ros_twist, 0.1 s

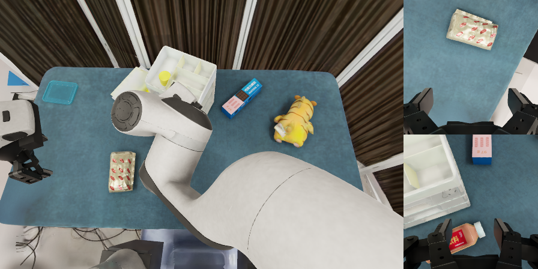R 471 71 229, 38 -21 -90, -63 -77 -8, 49. L 298 394 338, 2 1 -100, -90 -44 -2, 85. Camera 186 -4 850, 37 4 -93, 8 -100 -1

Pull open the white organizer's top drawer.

right_twist: {linear: {x: 0.052, y: 0.093, z: -0.040}, angular: {x: -0.09, y: -0.07, z: 0.23}}
right_gripper: {position: 0.041}
left_twist: {linear: {x: 0.000, y: 0.000, z: 0.000}, angular: {x: 0.00, y: 0.00, z: 0.00}}
left_gripper: {position: 0.085}
